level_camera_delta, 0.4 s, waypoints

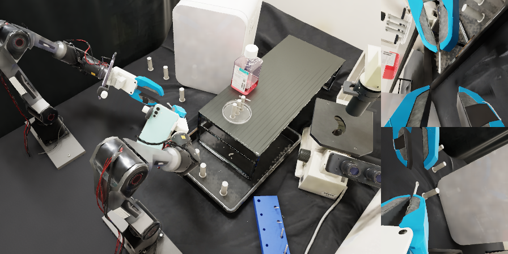R -58 771 676, -14 33 93, 53 -77 36, 2. L -116 768 737, 89 36 -29, -44 86 -27, 30. Camera 904, 0 79 62, 100 0 0

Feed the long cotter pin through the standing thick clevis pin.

R492507513500494509498 L500497496500502499501
